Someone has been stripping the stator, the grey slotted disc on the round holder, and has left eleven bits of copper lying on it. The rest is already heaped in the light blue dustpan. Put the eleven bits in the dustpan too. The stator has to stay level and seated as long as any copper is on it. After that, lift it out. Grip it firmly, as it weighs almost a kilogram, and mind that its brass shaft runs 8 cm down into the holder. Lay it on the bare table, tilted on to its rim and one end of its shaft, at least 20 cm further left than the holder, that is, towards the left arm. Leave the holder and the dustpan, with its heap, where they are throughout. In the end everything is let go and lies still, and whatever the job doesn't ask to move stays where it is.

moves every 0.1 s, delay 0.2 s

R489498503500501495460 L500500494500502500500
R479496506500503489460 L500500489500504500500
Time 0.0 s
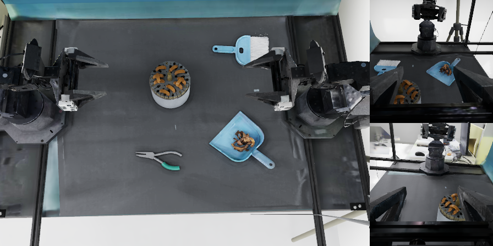C574 R546676329400504494494491599068 L459672329600503500500499400067

R465492510499504483464 L499501480500508500500
R456491513499505480483 L498501475499510500500
R448493518500506476493 L497500472500511500500
R445495521501506473500 L496500472500511500500
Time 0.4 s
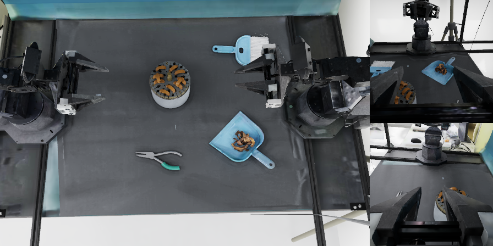C574 R536676331403523499497491600022 L459672323600503493493500400067

R443502524503504470500 L496499475500509500500
R442505525505502469500 L497500480499508500500
R445512527505499467500 L498499488499505500500
R448517528504497467500 L500500495
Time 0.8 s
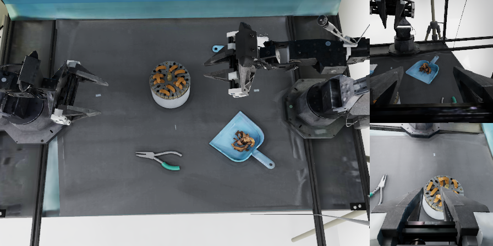C574 R516679339418557507498485599022 L458672315598503481481500402067

R455522528502495468500 L500499498
R461525528500494468500
R469526526498493470500
R476526525497492472500
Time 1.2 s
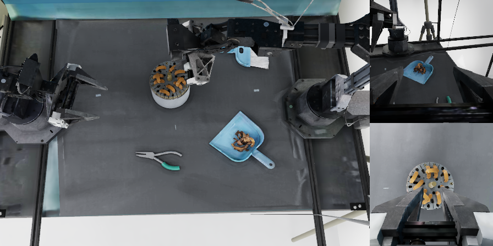C574 R499690349450586507484483597022 L458672313598503479479500402067

R484524522495492476500
R489521519494493479500
R494514515495494484500
R497509511495495487500
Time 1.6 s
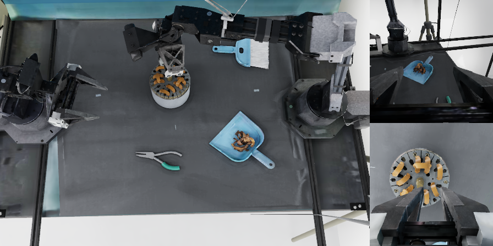C574 R492704357483599500471495595022 L458672314598503479479500402067

R498496505497497495500
R498488501
R498483499500499503500
R498482498500499503500 L500498500
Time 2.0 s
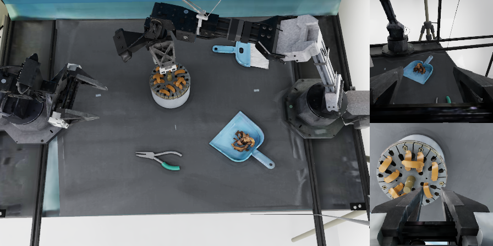C574 R492711361497600496467503594022 L458672313598503479479500402067

R498482499500500503500
R498483499500500504500
R499485499501500504500
R500487499
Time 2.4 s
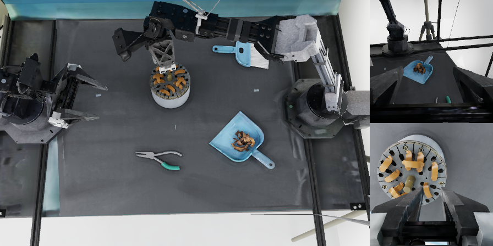C574 R492710360497600496466503594022 L458672314598503479479499402067

R501488499
R501493499
R501497499
hold
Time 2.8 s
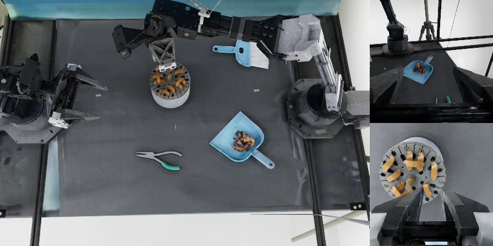C574 R491706360494600496466501594022 L458672313598503479479500402067

hold
hold
hold
hold
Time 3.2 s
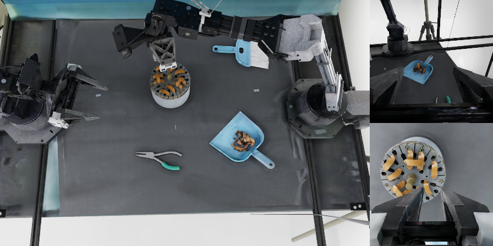C574 R492706360494600496466501594022 L458672313598503479479500402067

hold
R498508501499500500500
R497517502
R496526501498501499500
R497534502
R498538502498501498500
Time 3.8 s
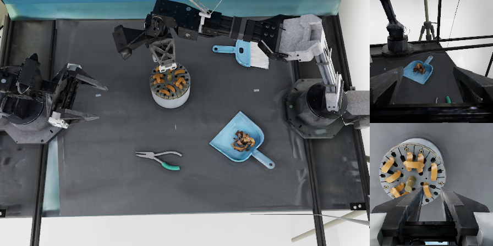C574 R491708360492600496466501594022 L458672313598503479479500402067

R500538501498500498500
R500533501
R501529501
R501522501
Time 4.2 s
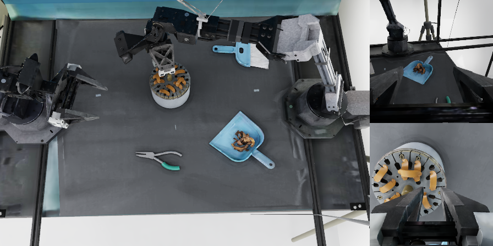C574 R490717360492600495467502594022 L458672313598503479479500402067

R501516502
R501513501499500497500
R501513501
R501513501499500497500
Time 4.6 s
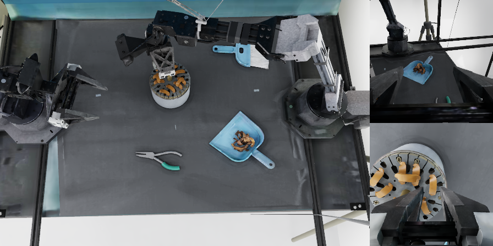C574 R490719360492600495467502594022 L458672313598503479479500402067

R501512501
R501508501
R500504501
hold
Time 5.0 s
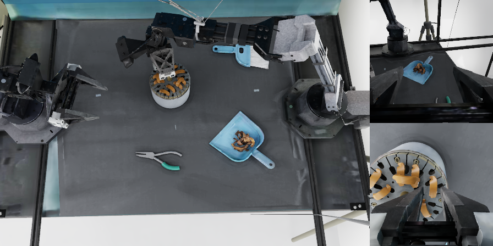C574 R491722360494600494467503594022 L458672313598503479479500402067

hold
hold
hold
hold
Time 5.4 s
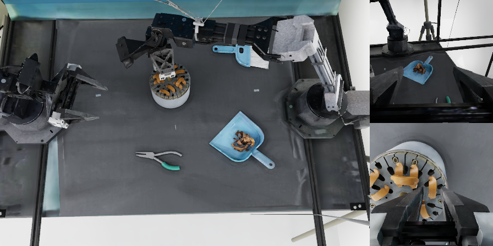C574 R491722361494600494467504594022 L458672313598503479479500402067

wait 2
R499499500500500500479
R500500500500500500479
R500500500500500500490
R501502500500500500491
R500500501500500500491
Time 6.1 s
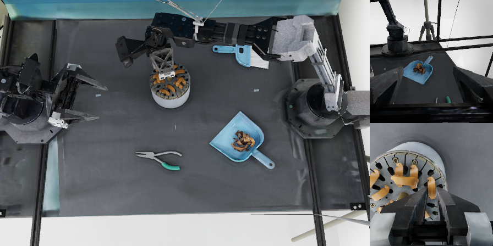C574 R490722361494600494467504594010 L458672313598503479479500402067

R500501499500500500491
R501488499
R501475499
R507455492
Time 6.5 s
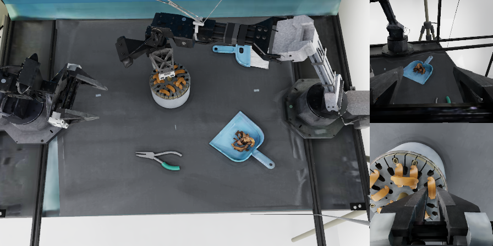C574 R490722361495600494467504594010 L458672313598503479479500402067

R513440484501498501491
R529450464502497502491
R542468444503495502491
R551489432503493501491
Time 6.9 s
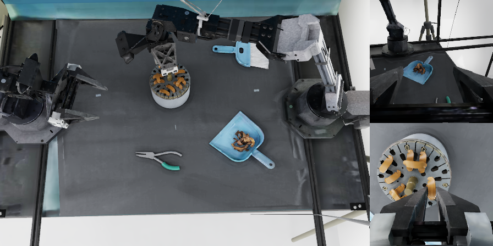C574 R496709357496600494466504594010 L458672313598503479479500402067

R555501430503492499491
R555510435503492499491
R556518437503492499491
R554527439502492499491
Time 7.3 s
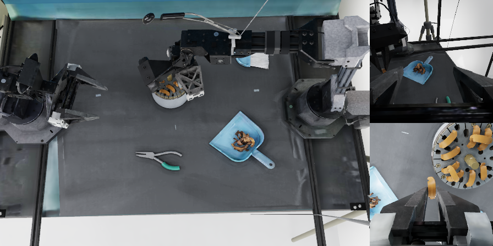C574 R512707337497600497459502591009 L458672313598503479479500402067

R554532441503492498491
R551540444503493498491
R549545447502493498491
R536554462502494499491
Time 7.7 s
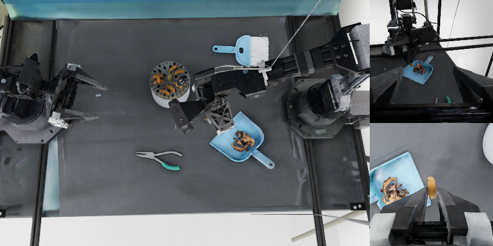C574 R533718314499600499450500587009 L458672313598503479479500402067

R524560476502496499491
R514554490
R509545497
R506527500
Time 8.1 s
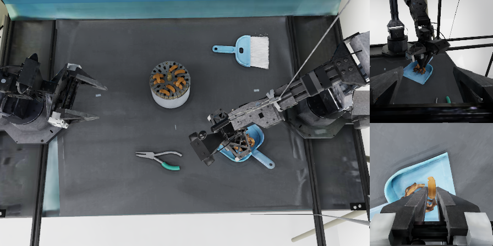C574 R542735303498600500445499584009 L458672313598503479479500402067

R506515500
R506508501
R506507501
R506507500
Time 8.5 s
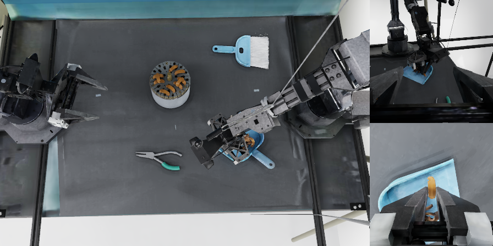C574 R542740303498600500445499584009 L458672313598503479479500402067

R506507500
R505505500
R503503500
hold
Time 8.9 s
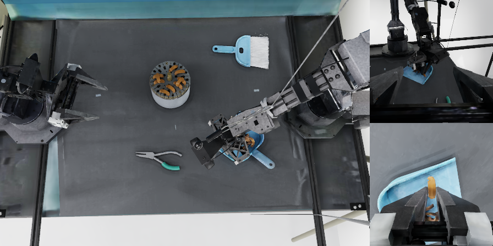C574 R543742303499600501445499583009 L458672313598503479479500402067

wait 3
R501500500500500500514
R500500500500500500512
R500500500500500500509
R499499500
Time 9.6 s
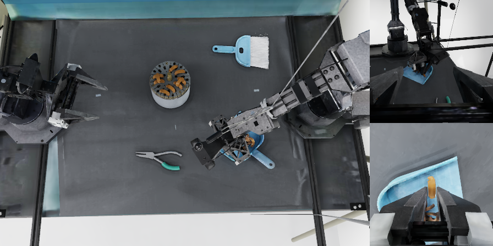C574 R543742303500600501445499583019 L458672313598503479479500402067

hold
hold
R500488500
R500475500
R493451505499498502500
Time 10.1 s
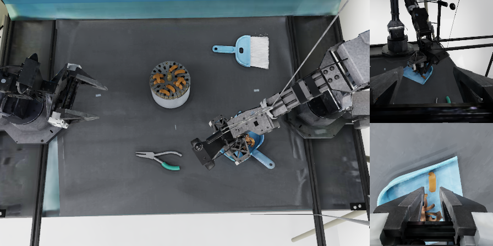C574 R544742304501600502445499583019 L458672313598503479479500402067

R485432510498495504500
R473430527498491505500
R464434541498489505500
R455446553498488505500
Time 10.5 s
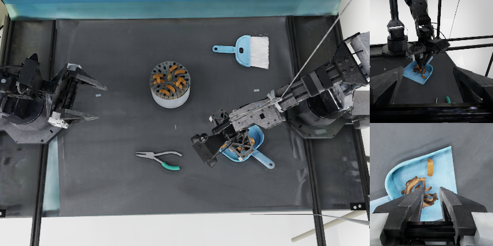C574 R541725307501600501439499579019 L458672313598503479479500402067

R451456559498488506500
R449472563498488506500
R447484564498488505500
R451494561498490504500
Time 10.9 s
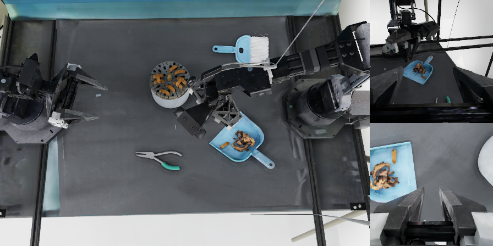C574 R525710326496600499426498567019 L458672313598503479479500402067

R455498556499493504500
R465500542499496503500
R474501531499498502500
R485499516
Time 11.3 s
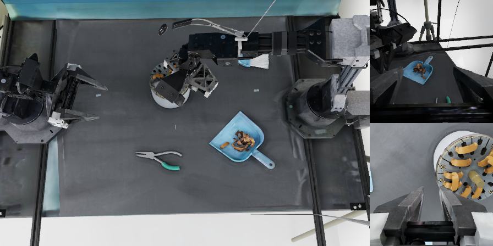C574 R511710343494600497420496559019 L458672313598503479479500402067

R492495508
R495493504
R496493502
R497494503
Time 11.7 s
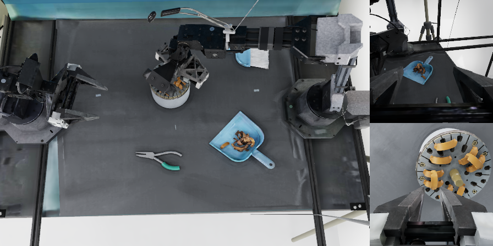C574 R507712348494600497419497559019 L458672313598503479479500402067

R497494502
R497495502
R499496502
R499496502
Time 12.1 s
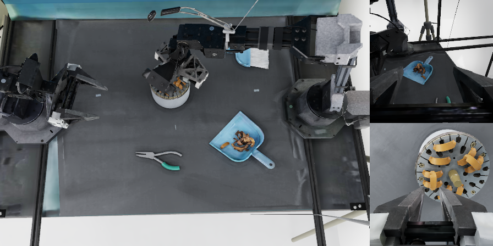C574 R506711348493600496419496558019 L458672313598503479479500402067

R500497501
R500498501
R500498499
hold
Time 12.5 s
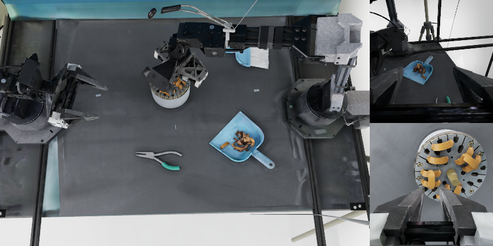C574 R506711348493600496419496558019 L458672313598503479479500402067

hold
R501506501499500501500
R502513502498500502500
R503520502
R504522502
R503520500
R503518499
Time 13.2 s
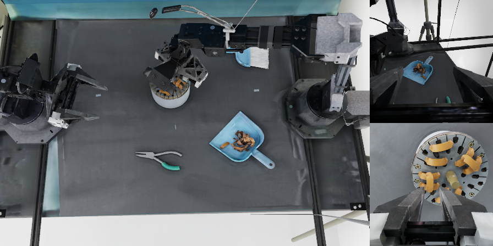C574 R506715349490599495419495558019 L458672313598503479479500402067

R504514499
R503512499
R503510500
R503510499
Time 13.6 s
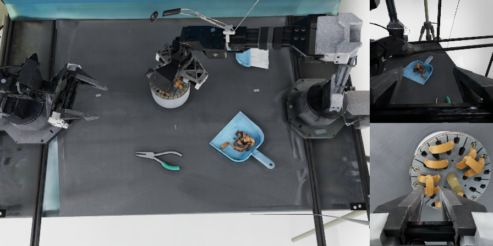C574 R506717349489599495419494558019 L458672313598503479479500402067

R504510499
R503510499
R502507499
R501505499
R501502499
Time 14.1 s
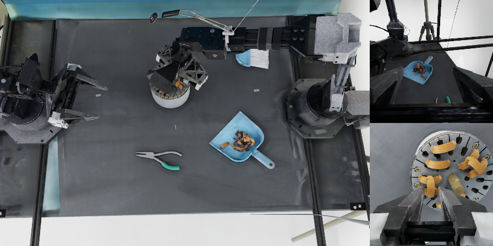C574 R506719349490599495419495558019 L458672313598503479479500402067

hold
hold
hold
R500500500500500500481
R501500501500500500481
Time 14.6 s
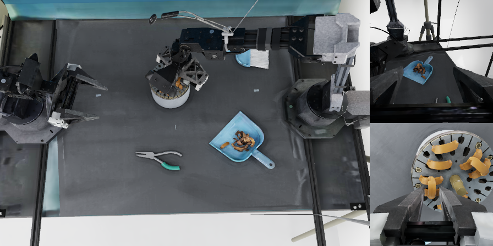C574 R506719349491599495419496558019 L458672313598503479479500402067

R501500500500500500491
R500500500500500501491
R500500501500500500491
R501489500
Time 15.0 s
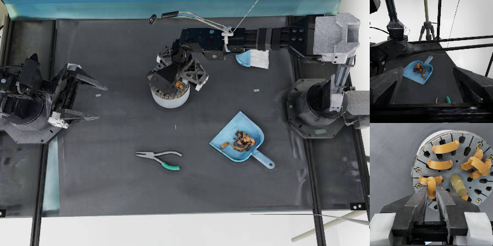C574 R506720349491599494419496558009 L458672313598503479479500402067

R501478499
R517470490500501500492
R530463480501502502491
R547472469502503501491
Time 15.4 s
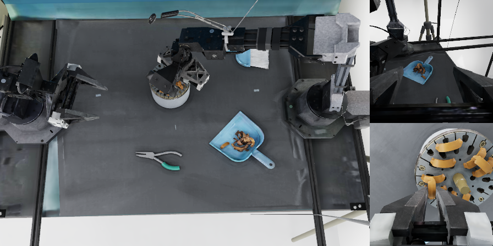C574 R509717348494600494419498559009 L458672313598503479479500402067

R558487459502503499491
R562503456503504498492
R562510459503504498492
R561519461503504498491
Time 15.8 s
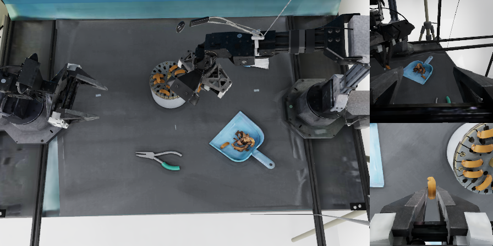C574 R528711337494600496422498563009 L458672313598503479479500402067

R560525462503505497492
R554537466503504497491
R549546469503503497491
R534551478502502498491
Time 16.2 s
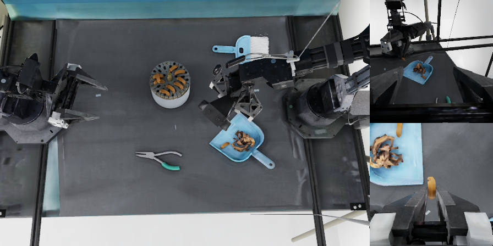C574 R549720324498600499427499568009 L458672313598503479479500402067

R521553487
R510545495
R505536498
R502521499
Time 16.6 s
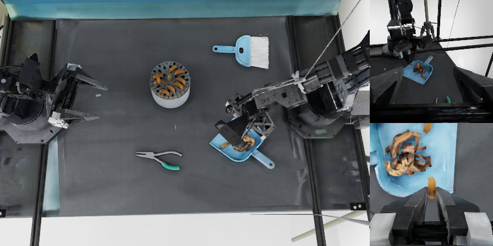C574 R558736319498600500428499570009 L458672313598503479479500402067

R503511499
R503506500
R503504499
R503504499
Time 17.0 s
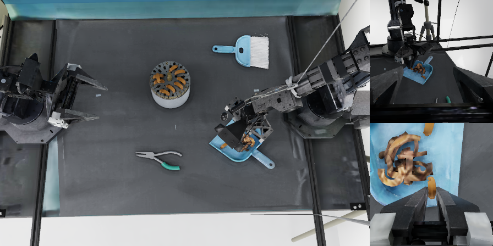C574 R558741319498600500428498570009 L458672313598503479479500402067

R503504499
R502503500
R501502500
hold
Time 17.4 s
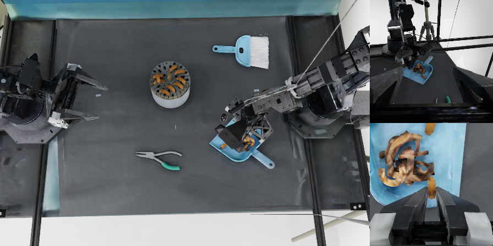C574 R558742318499600501428499570009 L458672313598503479479500402067

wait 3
R500500500500501500514
R501500500500501500511
R499500500500500500509
R500500501
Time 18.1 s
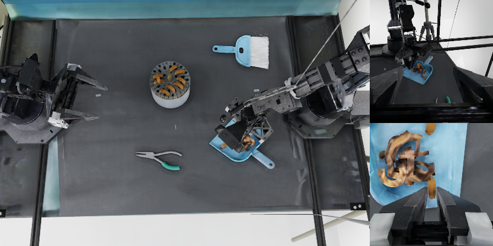C574 R559742318499600501429499570018 L458672313598503479479500402067

hold
hold
R499488500
R499476500
R491453503501511501500
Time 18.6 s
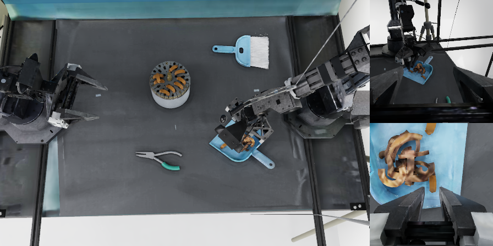C574 R559742318500600501429499570018 L458672313598503479479500402067

R481437507502522502500
R466438515503534503500
R456448522503541503500
R450461527503545504500
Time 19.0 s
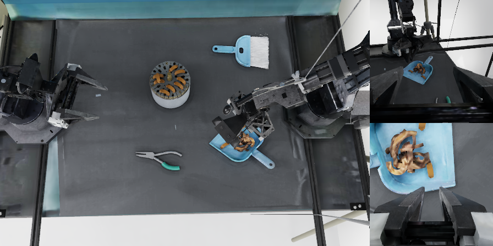C574 R555725320502600503446498584018 L458672313598503479479500402067

R448471527504545504500
R450476527504545504500
R450477526504544505500
R451479526504544505500
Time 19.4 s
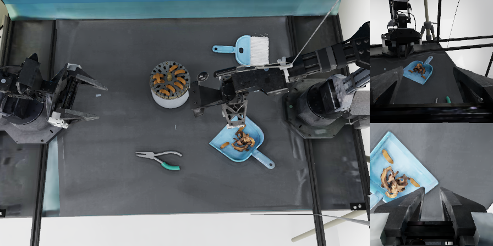C574 R537715327501600507500493600018 L458672313598503479479500402067

R451480527504545506500
R449482528505544507500
R448483529505544508500
R445487531505544508500
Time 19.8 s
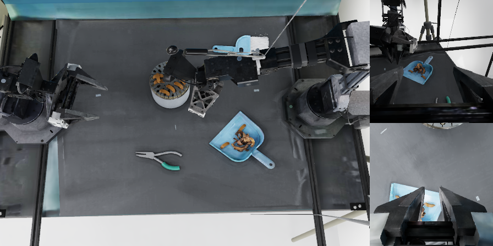C574 R520710334501599511554490584018 L458672313598503479479500402067

R442490533504544508500
R442495535504540508500
R443497535504535508500
R456499528503523506500
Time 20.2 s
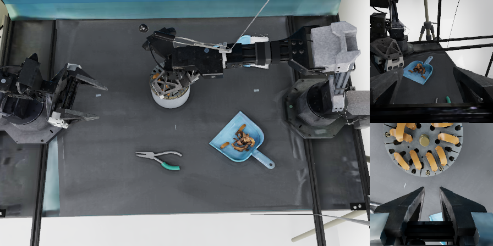C574 R500710343501599514590492543018 L458672313598503479479500402067

R468498523503513505500
R482493514502506504500
R491490509501503504500
R496487507501502503500
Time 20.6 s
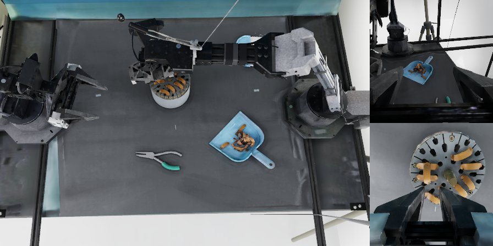C574 R488714349502599516597494524018 L458672313598503479479500402067

R497487507501501503500
R497487506501501503500
R498487506501501503500
R498489506501501503500
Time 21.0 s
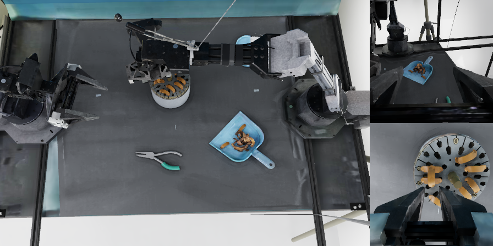C574 R486714350501599516597495524018 L458672313598503479479500402067

R499490504
R499491501
R499492500
R499493500
